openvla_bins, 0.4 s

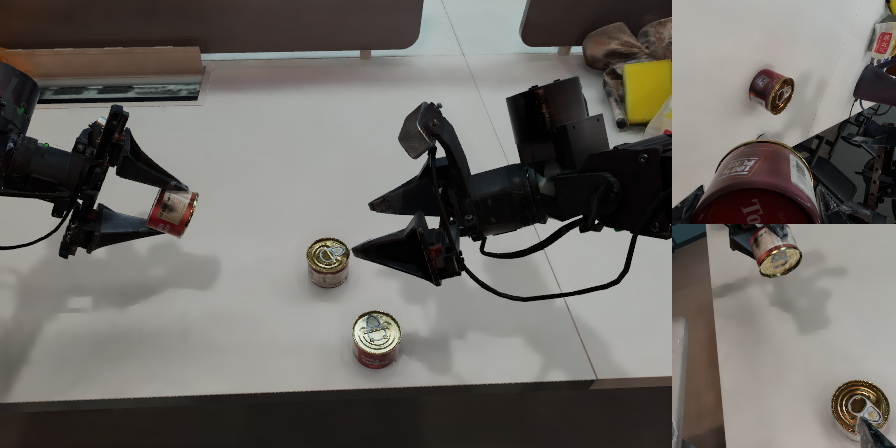R 39 4 512, -91 21 36, 23 -49 84, 87. L -183 -18 560, 82 27 51, 48 -80 -36, 52. Camera 533, 0 -68 -73

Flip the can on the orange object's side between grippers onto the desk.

135 155 132 128 160 98 255 102 143 144 129 96 160 109
